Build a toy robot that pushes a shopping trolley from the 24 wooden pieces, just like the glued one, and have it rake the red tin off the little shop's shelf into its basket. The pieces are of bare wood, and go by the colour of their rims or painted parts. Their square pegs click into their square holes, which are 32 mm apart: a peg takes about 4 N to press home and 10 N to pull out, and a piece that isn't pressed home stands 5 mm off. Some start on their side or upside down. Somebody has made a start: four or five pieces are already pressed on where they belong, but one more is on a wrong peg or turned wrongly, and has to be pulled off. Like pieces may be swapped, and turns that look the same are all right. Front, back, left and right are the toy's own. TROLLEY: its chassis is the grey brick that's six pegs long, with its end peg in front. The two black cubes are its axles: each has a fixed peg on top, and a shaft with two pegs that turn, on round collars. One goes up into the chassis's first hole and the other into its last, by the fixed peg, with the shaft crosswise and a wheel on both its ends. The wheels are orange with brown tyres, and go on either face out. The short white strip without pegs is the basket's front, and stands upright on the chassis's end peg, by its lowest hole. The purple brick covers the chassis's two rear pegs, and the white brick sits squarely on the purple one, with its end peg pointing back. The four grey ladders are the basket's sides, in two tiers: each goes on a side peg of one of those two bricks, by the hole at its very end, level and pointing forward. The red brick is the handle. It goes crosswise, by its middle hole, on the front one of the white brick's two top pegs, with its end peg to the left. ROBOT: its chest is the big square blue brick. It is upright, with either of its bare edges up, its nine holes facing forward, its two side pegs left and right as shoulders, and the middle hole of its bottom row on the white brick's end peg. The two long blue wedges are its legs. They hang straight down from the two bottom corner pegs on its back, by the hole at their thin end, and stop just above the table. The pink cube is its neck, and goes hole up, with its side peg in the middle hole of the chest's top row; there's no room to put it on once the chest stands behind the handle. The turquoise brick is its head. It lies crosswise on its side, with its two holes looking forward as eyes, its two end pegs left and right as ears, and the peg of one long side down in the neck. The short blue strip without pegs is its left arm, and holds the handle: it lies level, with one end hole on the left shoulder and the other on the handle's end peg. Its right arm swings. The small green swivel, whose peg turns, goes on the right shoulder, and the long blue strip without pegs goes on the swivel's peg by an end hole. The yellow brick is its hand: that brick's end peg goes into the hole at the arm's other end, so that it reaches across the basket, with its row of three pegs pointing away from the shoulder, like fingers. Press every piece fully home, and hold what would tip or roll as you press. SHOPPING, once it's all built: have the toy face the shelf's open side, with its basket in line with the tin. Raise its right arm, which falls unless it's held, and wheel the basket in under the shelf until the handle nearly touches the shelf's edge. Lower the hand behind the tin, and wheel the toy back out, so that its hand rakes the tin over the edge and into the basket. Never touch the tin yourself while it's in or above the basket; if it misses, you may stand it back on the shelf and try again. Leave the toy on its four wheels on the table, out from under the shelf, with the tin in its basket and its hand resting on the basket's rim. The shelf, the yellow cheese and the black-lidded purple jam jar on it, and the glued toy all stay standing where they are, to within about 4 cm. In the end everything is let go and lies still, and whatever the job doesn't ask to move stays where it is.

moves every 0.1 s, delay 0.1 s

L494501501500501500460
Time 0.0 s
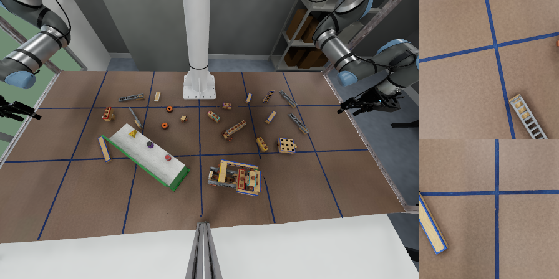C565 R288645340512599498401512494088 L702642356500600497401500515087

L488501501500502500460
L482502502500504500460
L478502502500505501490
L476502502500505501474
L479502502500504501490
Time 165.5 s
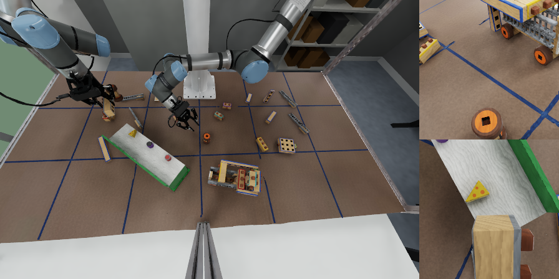C565 R382630354497600500410498456044 L489666344563569464437518425042

R494486499500511497490 L504510501490493496500
R496490500500508498490 L504510501491493496500
R497494500501505499490 L504510501491494497500
R498497500 L504510501491494497500
R499498500 L504510501491494497500
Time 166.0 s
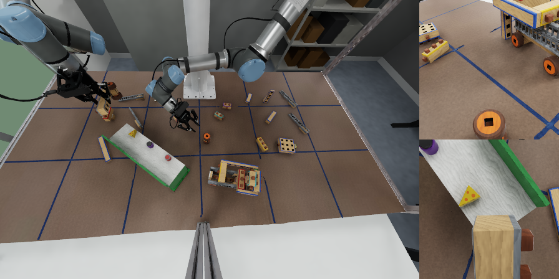C565 R381627354500600500406500465044 L491670344568562462444512418042

L504510501492494497500
L504509501492495497500
L503507501494496497500
L503506501495496497500
L502505501495496498500
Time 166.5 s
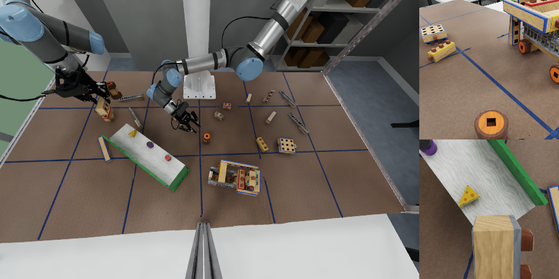C565 R381627354500600501406500465044 L492672344572557461448507415042

L502505501496497498500
L502505501496497498500
L502505500496497498500
L502504500496498498500
L501504500497498499500
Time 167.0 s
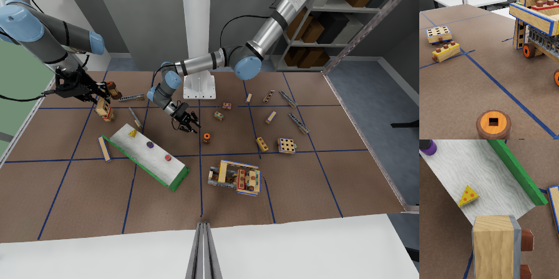C565 R381627354500600501406500465044 L493674345575554462452505413042

L501504500497498499500
L501504500497498499500
L501503500497498499500
L501503500497498499500
L501503500497498499500
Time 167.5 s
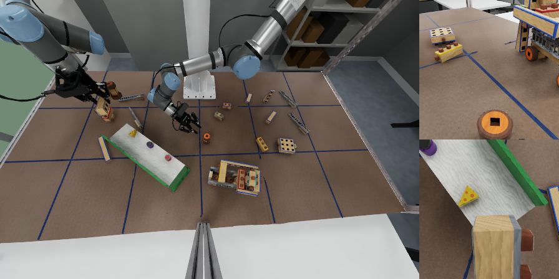C565 R381627354500600500406500465044 L493675345576552462454502411042

L501503500497498499500
L501504500497498499500
L500504500497498499500
L500503500497498499500
L500502500
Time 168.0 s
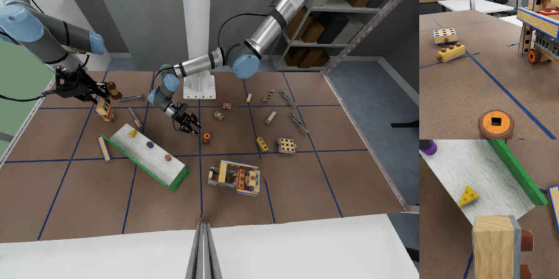C565 R381627354500600500406500465044 L494676345577550462456500410042

hold
hold
hold
hold
hold
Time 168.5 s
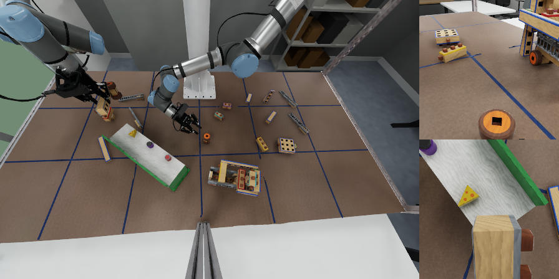C565 R381627354500600500406500465044 L494677345578550462457499410042

hold
L501506499
L503511498
L505517498
L506520497
L506521497
L508521496
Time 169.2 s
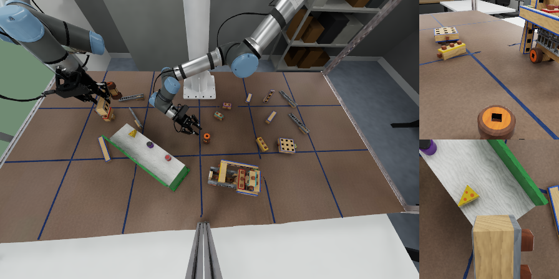C565 R381627354500600501406500465044 L495681344578549462457499410042

L509519496
L510517495
L510516495
L512515495
L512514494
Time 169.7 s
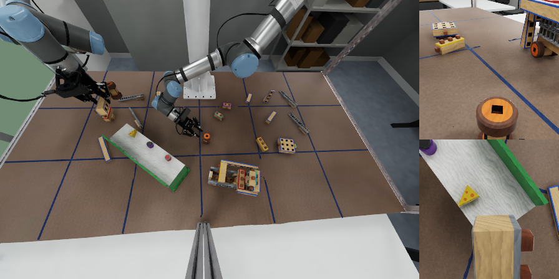C565 R381627354500600501406500465044 L496686343578550462456499410042

L511513495
L511511495
L511509495
L511508495
L510507495
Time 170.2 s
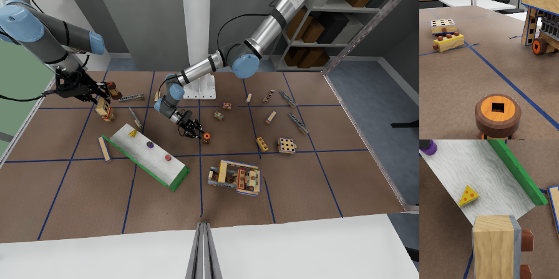C565 R381627354500600501406500465044 L499689342578550462456499410042

L510506495
L509505496
L509504496
L508504496
L507503496
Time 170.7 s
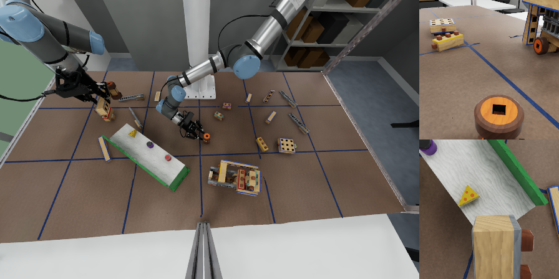C565 R381627354500600501406500465044 L501690341578550462456499410042

L506503497
L506502497
L505502497
L505502497
L506502497
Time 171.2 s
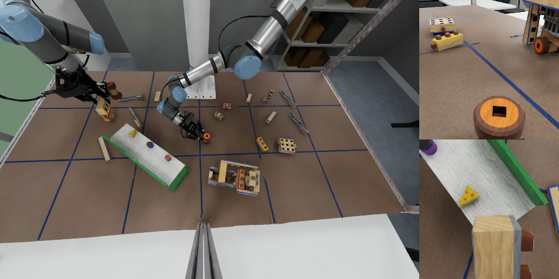C565 R381627354500600501406500465044 L502691341578550462456499410042

L506503497
L506503497
L506503497
L506503497
L506502497
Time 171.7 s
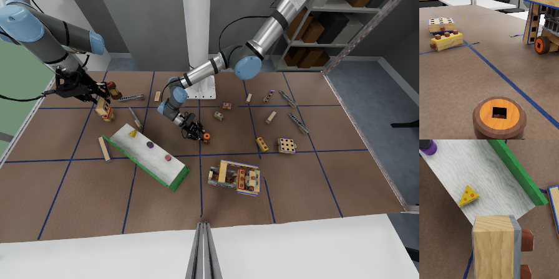C565 R381627354500600501406500465044 L503692340578550462456499410042

L505502497
L505501498
L504501498
L503501498500500500460
L503501498500500500460
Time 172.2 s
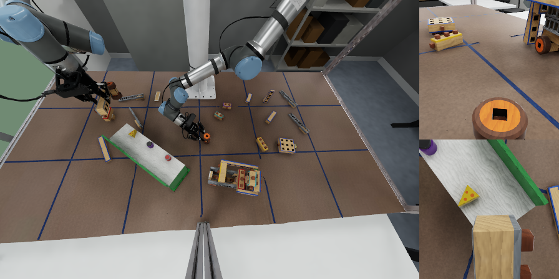C565 R381627354500600501406500465044 L503692340578550462456499410042

L503500499500500500460
L502500499
L501500500500500500469
L501500500500500500469
L500500500501500500469
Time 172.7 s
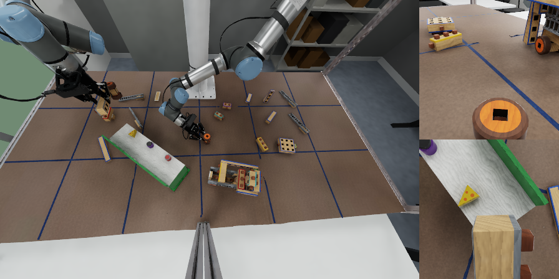C565 R381627354500600501406500465044 L504692339578550462456499410031

hold
hold
hold
hold
hold
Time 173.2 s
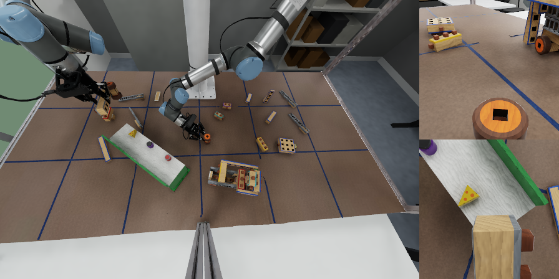C565 R381627354500600501406500465044 L504692339578550462456500410031

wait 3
L499494501
L500488501
L500484501
L502481500500501502490
L503479500500502504490
L504477500500502507490
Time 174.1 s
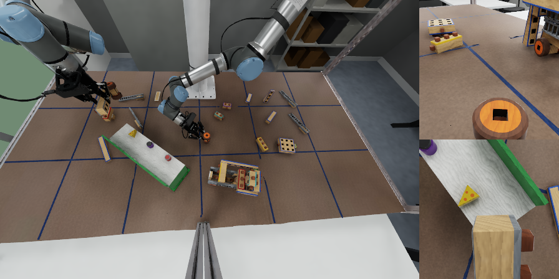C565 R381627354500600501406500465044 L503688340577551462456499410031

L504481500500502507490
L505481501500503510490
L506481502500504512490
L507480503500505514490
L506483503500504512490
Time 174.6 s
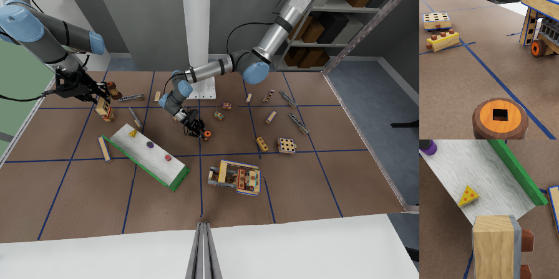C565 R381627354500600501406500465044 L504682340570559460453494412031

R506502501499500499490 L507485504500504511490
R512503501499499498490 L506487504500503511490
R518505502 L507488504500503511490
R521506502499499497490 L507488504500503511490
R523507502499499497490 L507488504500503512490
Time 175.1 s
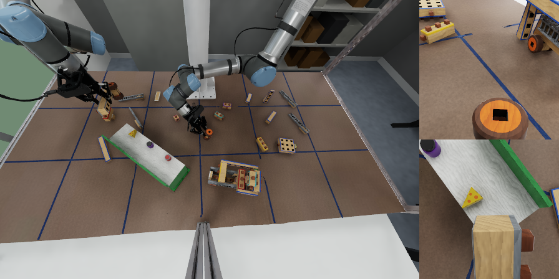C565 R383627354501600500406501465044 L505678341561567457451489413031

R520505502 L506490503500503509490
R520506502500500497490 L505491502500503509490
R520506502500500497490 L505492502500503508490
R522507502499500496490 L505493502500503508490
R523507502499500496490 L506493503500502508490
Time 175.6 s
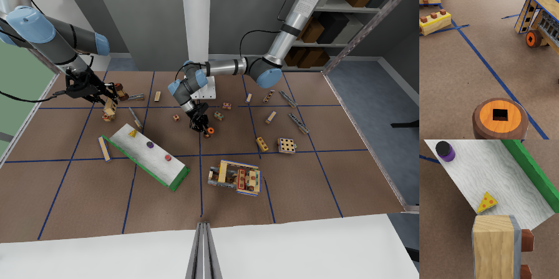C565 R390629354505600499407504464044 L506675342552573456450484415031

R524507502499499495490 L506493503500502508490
R524507502499499496490 L506493503500502508490
R525507502499499496490 L506492503500503508490
R521507502500500496490 L505493503500502507490
R521506501499500496490 L505493503500502507490
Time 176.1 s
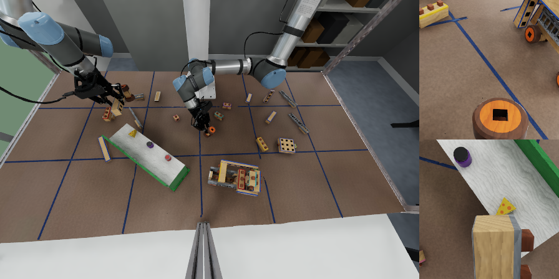C565 R397630355509600497407508464044 L507673343545577455449480416031

R521507501499500496490 L505494503500502507490
R523507502499499495490 L506494503500502507490
R524507502499499495490 L506493503500503508490
R525507502499499495490 L506493503500503508490
R525507502499499495490 L506493503500503508490
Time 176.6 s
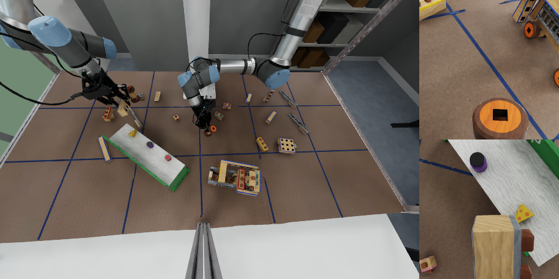C565 R403632355514599496408512463044 L508671344537581454449476417031

R525507502499499495490 L506493503500503508490
R521506502499499495490 L505494503500502507490
R521506502499499495490 L506494503500502507490
R521507502499499495490 L506494503500502507490
R522507502499500495490 L506493504500502507490
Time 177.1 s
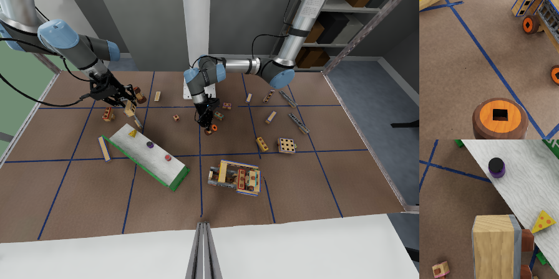C565 R410634355519598495409516462044 L509670345529583453449472418031

R523508502499500494490 L506493504500502508490
R524508502499500494490 L506493504500502508490
R525507502499499494490 L506493504500502508490
R525507502499499494490 L506493504500503508490
R521506502499499495490 L506494503500502507490
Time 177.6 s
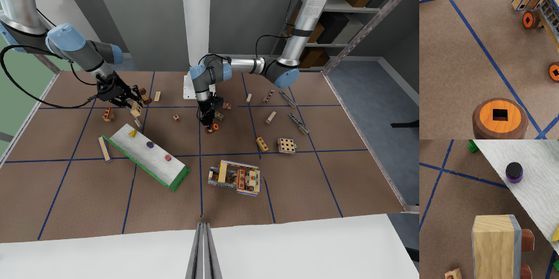C565 R417636356525597494410521462044 L511668346521586453450468419031

R521506501499499495490 L506494503500502507490
R521507502498499495490 L506494503500502507490
R523507502498499494490 L506493504500502507490
R524507502498499494490 L506493504500503508490
R525507502498499493490 L506493504500503508490
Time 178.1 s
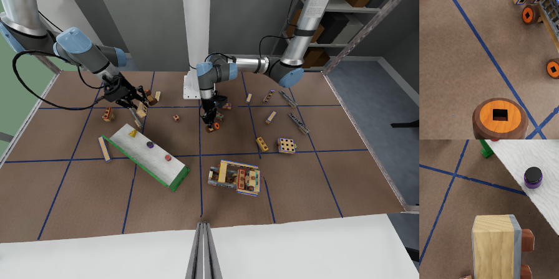C565 R424637356531595492412525460044 L512666348514587453450465421031

R525507502499499493490 L506493504500503508490
R525507502499499493490 L506493504500502508490
R521506502499499494490 L506494504500502507490
R521507502499499494490 L506494504500502507490
R521507502498500494490 L506493504500502507490
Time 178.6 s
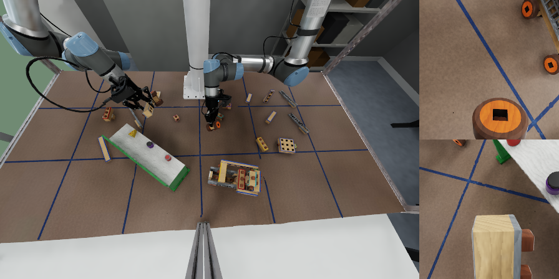C565 R431639356538592491414531459044 L513664349505588453451461422031

R523507502498500494490 L506493504500502507490
R524507502498499493490 L506493504500502508490
R525507502498499493490 L506493504500502508490
R525507502498499493490 L507493504500502508490
R525507502498499493490 L507492505500503508490
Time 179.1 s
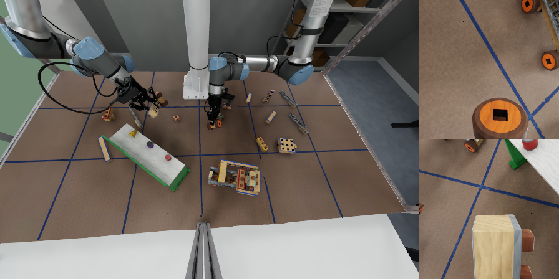C565 R437641356544589489417536458044 L514662350497588453453457423031

R521506502499499494490 L506493504500502507490
R521506502499499494490 L506493504500502507490
R521506502499499494490 L506493504500502507490
R523507502499499493490 L506493504500502507490
R524507502498499493490 L506493504500502508490
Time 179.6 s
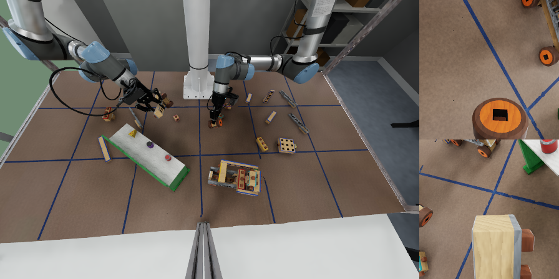C565 R444642357550586488420541456044 L516661351489588454455454424031

R525507502498499493490 L507493505500503508490
R525507502498499493490 L507493505500503508490
R525507502498499493490 L507492505499503508490
R521506502499499494490 L506493504499502507490
R521506502499499494490 L506493504500502507490
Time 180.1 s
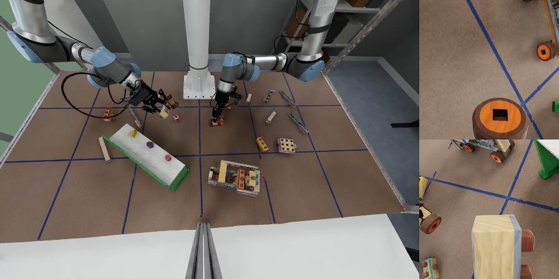C565 R451644357556582487423545454044 L517659353480587454456450425031

R521506502499499494490 L506493504500502507490
R523507502498499493490 L506493505500502508490
R524507502498499493490 L507492505500502508490
R525507503498499492490 L507492505500502508490
R525507503498499492490 L507492505500502508490
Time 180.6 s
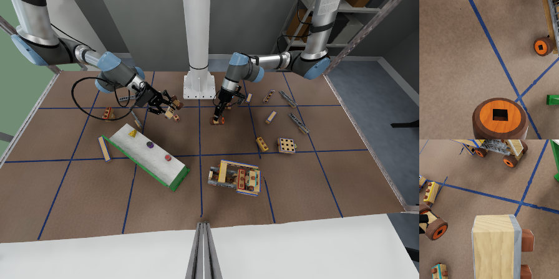C565 R458645357562577486427550453044 L519657354472585455459447426031

R525507503498499492490 L507492505500502508490
R521506502499499494490 L506493504500502507490
R521506502499499494490 L506493505500502507490
R522506502499499494490 L506493505500502507490
R523506502498499494490 L506492505500502508490
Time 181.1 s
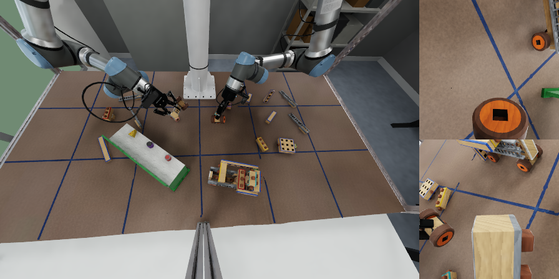C565 R464647358568572485431554451044 L520655356465583456461444427031

R524507502498499493490 L507492505500502508490
R524507503498499493490 L507491505500502508490
R525507503498499493490 L507491506500502508490
R525507503498499493490 L507491506500502508490
R521506502499500494490 L506492505500502507490
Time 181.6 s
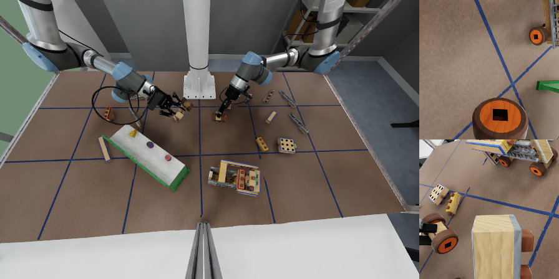C565 R471649358573567484436558449044 L522653357457579457464441427031

R521506502499500494490 L507492505500502507490
R521506502499500494490 L507492505500502508490
R523506502499499494490 L507492505500502508490
R524507503498499494490 L507491505500502508490
R525507503498499493490 L508492505500502508490
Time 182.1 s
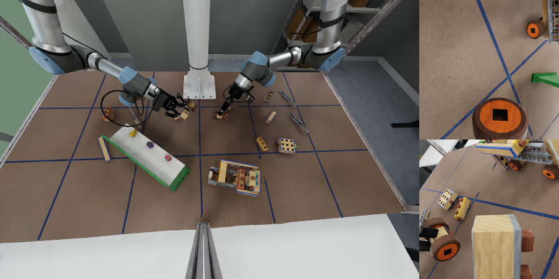C565 R479650358577561483440561448044 L523650359449575458468438428031

R525507503498499493490 L508492506500502508490
R525507503498499493490 L508492506500502508490
R521506502499499494490 L507493505500502507490
R521506502499499495490 L508493505500502507490
R521506502499499495490 L508493505500502507490
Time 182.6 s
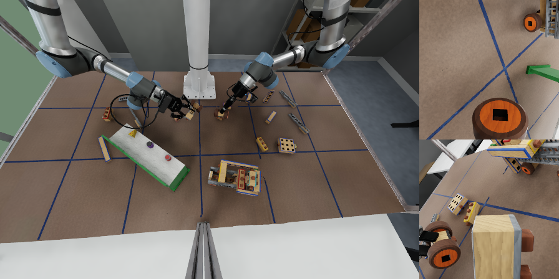C565 R485652359581556483445564446044 L525648361442571460471436429031

R523506503499499495490 L508492506500502507490
R524506503499499494490 L509491506500502508490
R525507503499499494490 L509491506500502508490
R525507503498499494490 L509491506500502508490
R525507503498499494490 L509491506500502508490
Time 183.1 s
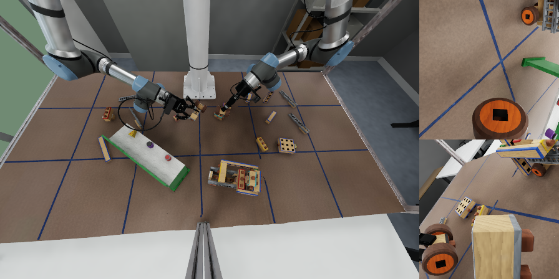C565 R492653359584551483449566445044 L527645363436566461475434429031

R521506503499500495490 L508492505500502507490
R521506503499500495490 L508492506500502506490
R521506503499500495490 L508491506500502506490
R523506502499499495490 L508490506500502506490
R524506502499499495490 L509490506500502506490
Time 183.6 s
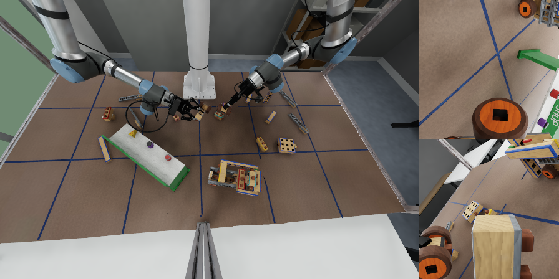C565 R499655359587546483453568443044 L529642365430561463478432430031

R524507503499499495490 L509490506500502507490
R525507503499499495490 L509490506501502507490
R525507503499499495490 L509490506501501507490
R521506503499499495490 L508491505501501506490
R521506503499499495490 L506494504500501504490
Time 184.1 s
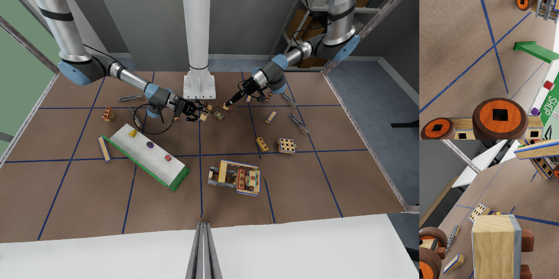C565 R505657360589541483457569442044 L531639366425556465481431430031

R521506503499499496490 L504496502
R522506503499500496490 L503498501
R522506503499500496490 L503499500
R522506503499500496490 L502500500
R520506503499500496490 L502500500
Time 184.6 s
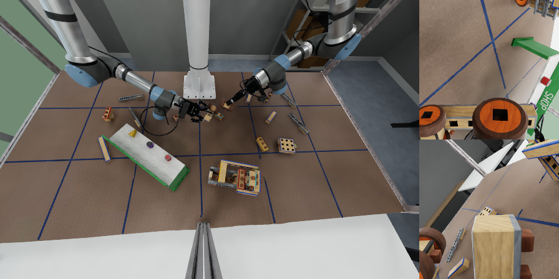C565 R511658360591537483460570441044 L532638367423554465482431430031

R519505502499499497490
R517505502
R516504502499499498490
R513504502
R511504502
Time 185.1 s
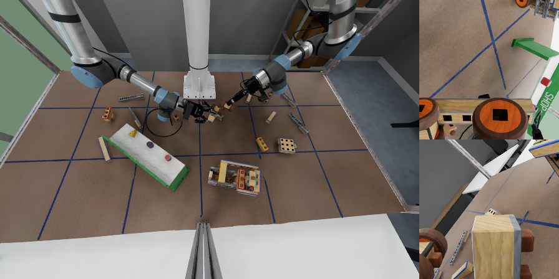C565 R516659360592534483463571440044 L532638367424554465482431430031

R510503502500500498490
R510503502
R510503502
R509503502
R508503502500500499490
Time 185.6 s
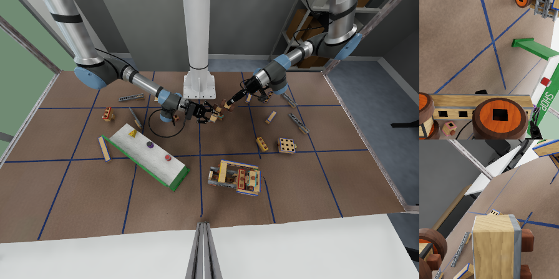C565 R519660360593533483464571440044 L532638367424555465482431430031

R507503502
R507502502
R506502502
R506502502500500499490
R506502502
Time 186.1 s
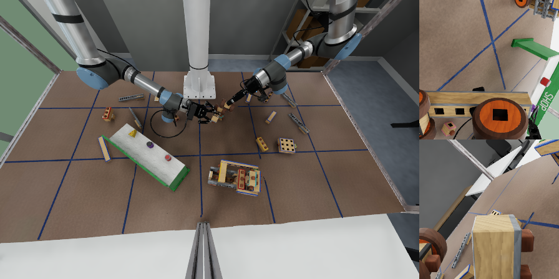C565 R521660360593532483464571440044 L532638367424554465482431430031

R505502502
R505502502
R505502502500499499490
R505502502
R505502502
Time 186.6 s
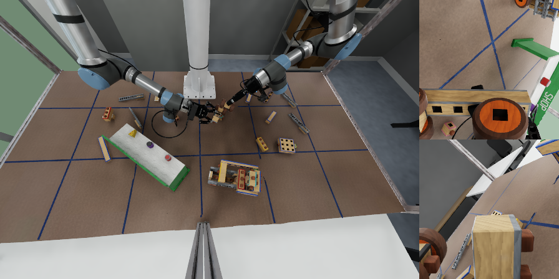C565 R522661360593531483465572440044 L532638367424554465482431430031

R505502503
R505502503
R505502503
R504502502
R503501502
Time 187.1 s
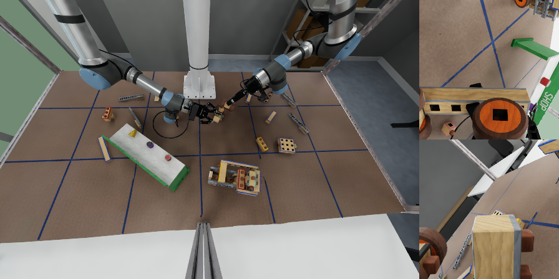C565 R524661360594531483465572440044 L532638367424554465482431430031

R502501502
R501501502
R501501502
R501501502
hold
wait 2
